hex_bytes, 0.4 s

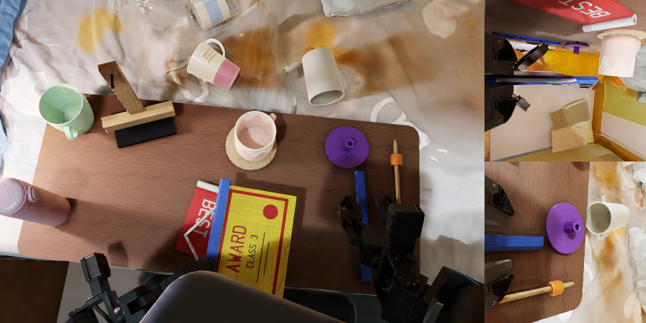R 254 830 138, 1 67 74, 100 0 -2, 43. L -63 751 5, 86 -9 50, -11 -99 2, 13. Camera 925, 0 97 26, 100 0 0

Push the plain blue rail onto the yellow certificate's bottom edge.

7B67F583D7ED7FF80AFFF800800800800800800FFF
